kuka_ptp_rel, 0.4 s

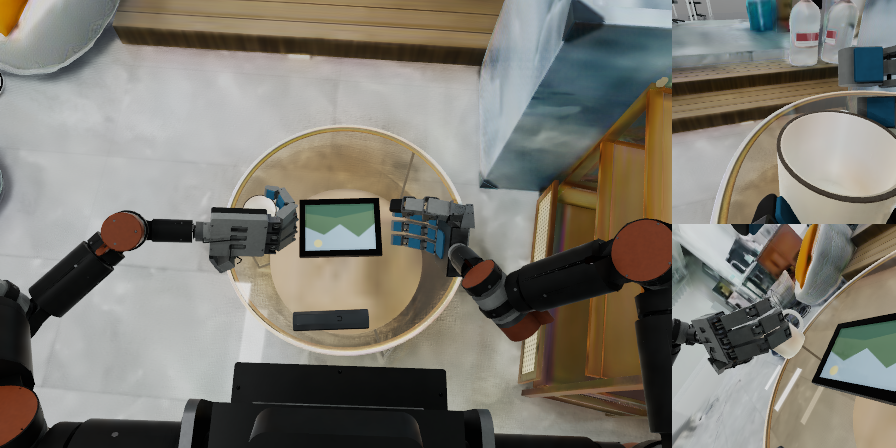R joints 1 88 125 96 34 -49 45, 489 -108 202, 11 99 2, -1 -1 100, 138, tips -101 -34 149, -161 -197 130, -132 -215 128, -105 -236 123. L joints -139 -59 -33 87 62 45 128, 518 201 117, 85 11 -51, 28 -93 25, 54, tips -101 55 141, -114 139 143, -82 147 140, -41 136 123. Camera 57 -5 1236, 37 2 -93, 3 -100 -1

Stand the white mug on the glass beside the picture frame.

R: GRIP(141.8)
L: PTP_REL {A1 4.04, A2 -2.07, A3 -3.13, A4 -6.76, A5 -0.87, A6 2.95, A7 7.66}
L: GRIP(50.6)
